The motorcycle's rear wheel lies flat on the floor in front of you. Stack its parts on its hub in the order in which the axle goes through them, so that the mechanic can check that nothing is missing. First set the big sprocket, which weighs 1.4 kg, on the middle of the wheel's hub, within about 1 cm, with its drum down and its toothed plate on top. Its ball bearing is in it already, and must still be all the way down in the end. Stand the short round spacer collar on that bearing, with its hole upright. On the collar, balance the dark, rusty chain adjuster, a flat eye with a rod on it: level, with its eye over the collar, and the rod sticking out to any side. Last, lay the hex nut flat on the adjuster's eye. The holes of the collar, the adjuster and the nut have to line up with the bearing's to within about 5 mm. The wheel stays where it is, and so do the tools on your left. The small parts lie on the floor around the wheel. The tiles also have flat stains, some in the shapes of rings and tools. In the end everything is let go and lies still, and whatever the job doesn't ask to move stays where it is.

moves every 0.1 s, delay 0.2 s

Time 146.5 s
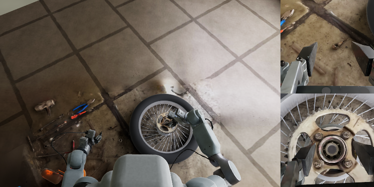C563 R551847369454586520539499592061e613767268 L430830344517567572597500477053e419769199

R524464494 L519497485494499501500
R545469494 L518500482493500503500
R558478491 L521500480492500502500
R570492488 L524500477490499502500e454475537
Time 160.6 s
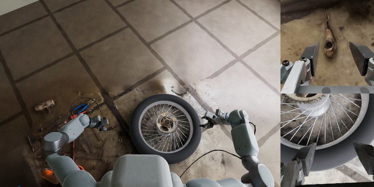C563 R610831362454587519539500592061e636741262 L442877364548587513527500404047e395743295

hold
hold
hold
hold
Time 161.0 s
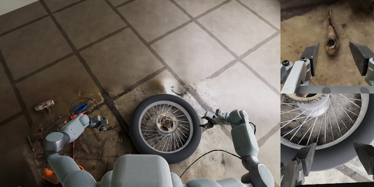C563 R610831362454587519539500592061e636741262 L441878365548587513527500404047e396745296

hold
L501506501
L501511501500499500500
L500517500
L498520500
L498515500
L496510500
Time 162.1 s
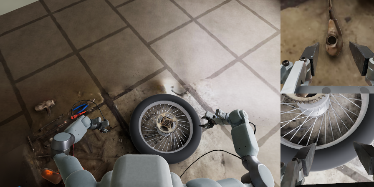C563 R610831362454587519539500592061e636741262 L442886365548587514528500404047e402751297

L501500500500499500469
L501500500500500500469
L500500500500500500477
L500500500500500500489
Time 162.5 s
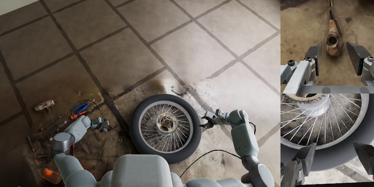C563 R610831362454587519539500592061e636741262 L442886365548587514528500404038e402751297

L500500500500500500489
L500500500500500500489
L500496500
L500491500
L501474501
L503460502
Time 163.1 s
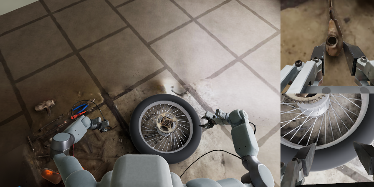C563 R610831362454587519539500592061e636741262 L442886365548587514528500404027e401750296

L511446502
L518439500501503499490
L531435500501504499490
L539436500500503499490e481477489
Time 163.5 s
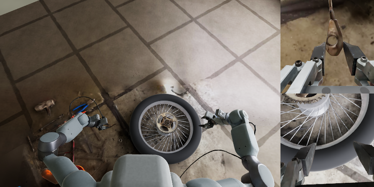C563 R610831362454587519539500592061e636741262 L441869365547587514529500404027e391739293

L553444500500503498490e491489495
L560451502501503498490
L567466501501504498490
L571475502501503498490
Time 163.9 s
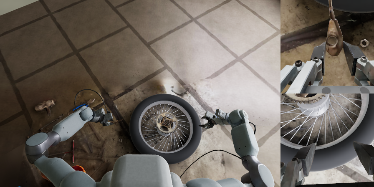C563 R610831362454587519539500592061e636741262 L456847366547587512526499403027e385731291

L573487500500503499490
L572493501
L571497502500503499490e535522523
L569498502e539523522
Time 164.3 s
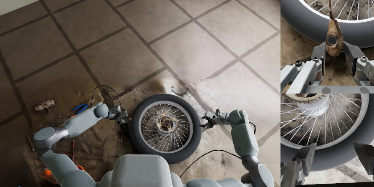C563 R610831362454587519539500592061e636741262 L480840367548587511523500403027e391732298

L569500502500502500490
L568500502
L567500503
L566502503500501500490
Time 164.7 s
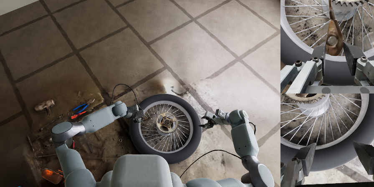C563 R610831362454587519539500592061e636741262 L509839368549587510519500402027e406740308

L557504502
L546506503
L527508504500500500490
L516507503e519495507
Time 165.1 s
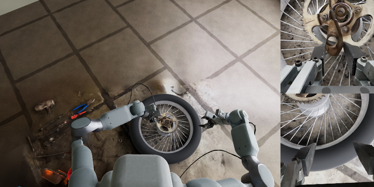C563 R610831362454587519539500592061e636741262 L539839369549586509517500401027e428746317

L504506503e509493506
L500502503
hold
hold
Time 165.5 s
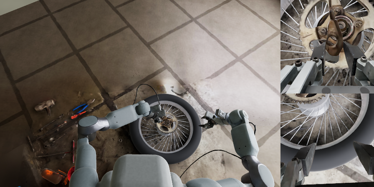C563 R610831362454587519539500592061e636741262 L545842370550586508517500401027e435746319

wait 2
L506499497
L513500494
L518501491
L519503490e515498504
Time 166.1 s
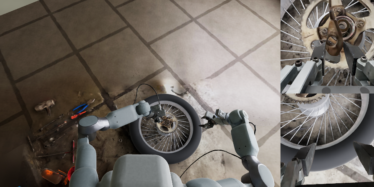C563 R610831362454587519539500592061e636741262 L545842371549586509517500401027e435745319

L513507493e513496504
L508509497
L502509500
L501507499
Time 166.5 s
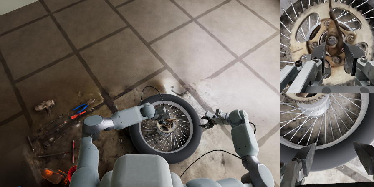C563 R610831362454587519539500592061e636741262 L553843367550586508517500401027e441745321

L499505499
L500502499e502496503
Le502495503
hold
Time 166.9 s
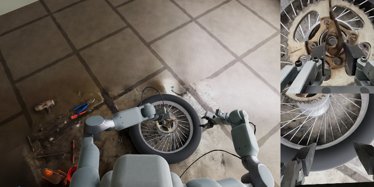C563 R610831362454587519539500592061e636741262 L553845367550586508517500401027e442746320

hold
hold
hold
L500500500500500500514
L500500500500500500514
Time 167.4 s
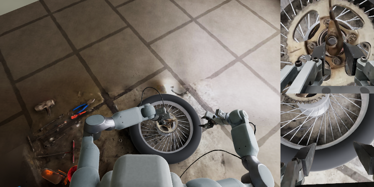C563 R610831362454587519539500592061e636741262 L553845367549586509517500401027e442745321

L500500500500500500511
hold
hold
hold
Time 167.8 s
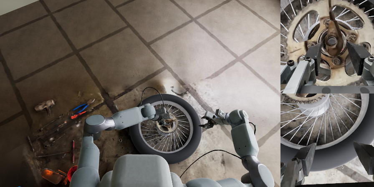C563 R610831362454587519539500592061e636741262 L553845367549586509517500401039e442745321

hold
L500494500
L500489500
L491485498
L482483496
L464487490500501500505e463481501
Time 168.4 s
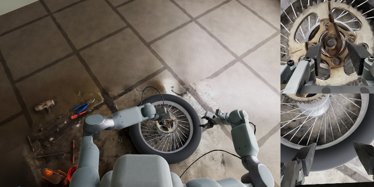C563 R610831362454587519539500592061e636741262 L553843367550586509517500401039e440743321

L453491485500502500505e454478498
L438497482
L435498477499503500500
L433498476500504500500
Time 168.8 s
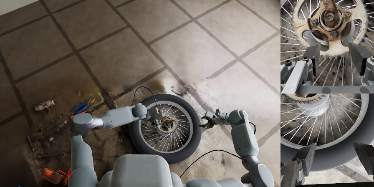C563 R610831362454587519539500592061e636741262 L537838363549587509517500401043e425737320

L433498477500504500500
L433500477499503500500
L432502478499503500500
L433509478500503500500
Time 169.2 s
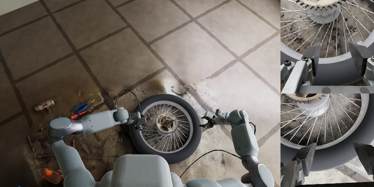C563 R610831362454587519539500592061e636741262 L509838354550586506512500401044e402730310

L434516479500503501500
L440531480
L445543483499502500500e485512476
L454558485499502501500e497525485
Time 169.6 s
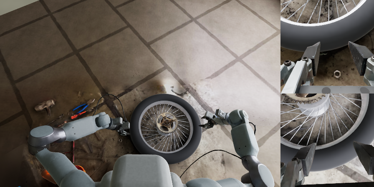C563 R610831362454587519539500592061e636741262 L483842346550586505508501400044e388725298

L463566491499501501500
L479561495
L483555498
L490538498500500502500
